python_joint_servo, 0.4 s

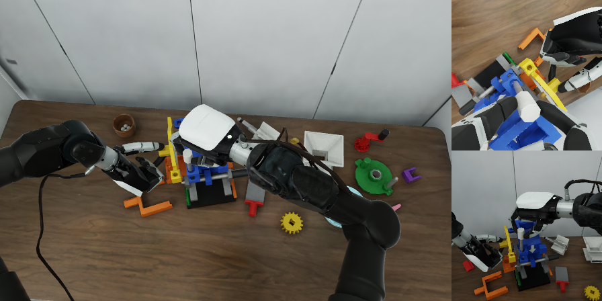R joints -71 -32 42 -16 -18 16 44, 428 53 294, 7 27 -96, 36 89 27, 19, tips -2 136 179, -6 172 175, -16 123 108, -30 128 112, -51 130 118. L joints -93 57 -101 -1 151 7 50, 482 133 194, 77 -62 -13, -15 3 -99, 24, tips 46 140 167, 44 181 163, 39 129 100, 54 131 101, 76 130 103. Camera 102 -56 1005, 44 4 -90, 8 -100 0
right.servo_j([-1.241, -0.553, 0.740, -0.280, -0.322, 0.285, 0.772])
right.gripper.move(0.019)
right.move_thumb(-0.002, 0.136, 0.179)
right.move_index(-0.006, 0.172, 0.175)
right.move_middle(-0.016, 0.123, 0.108)
right.move_ring(-0.030, 0.128, 0.112)
right.move_little(-0.051, 0.130, 0.118)
left.servo_j([-1.621, 0.994, -1.767, -0.020, 2.643, 0.126, 0.875])
left.gripper.move(0.024)
left.move_thumb(0.046, 0.140, 0.167)
left.move_index(0.044, 0.181, 0.163)
left.move_middle(0.039, 0.129, 0.100)
left.move_ring(0.054, 0.131, 0.101)
left.move_little(0.076, 0.130, 0.103)

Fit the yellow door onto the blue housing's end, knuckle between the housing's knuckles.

right.gripper.move(0.000)
left.servo_j([-1.634, 0.987, -1.796, -0.018, 2.640, 0.134, 0.853])
left.gripper.move(0.000)
left.move_thumb(0.046, 0.139, 0.167)
left.move_index(0.043, 0.181, 0.163)
